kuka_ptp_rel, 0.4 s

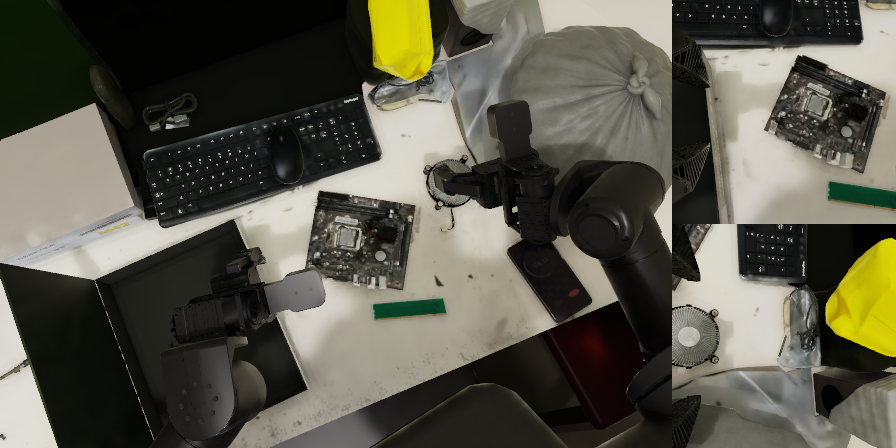R joints 17 -22 -15 -126 -61 68 -40, 377 -344 179, 56 -12 -82, -22 -98 0, 95. L joints -18 33 -57 -120 -53 47 -74, 356 47 168, 21 -26 -94, -94 23 -27, 51. Camera 198 3 1117, 19 -10 -98, -47 -88 0

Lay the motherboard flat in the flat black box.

R: GRIP(94.5)
L: PTP_REL {A1 -7.88, A2 -12.58, A3 -9.49, A4 18.14, A5 1.35, A6 -8.42, A7 -3.91}
L: GRIP(51.7)
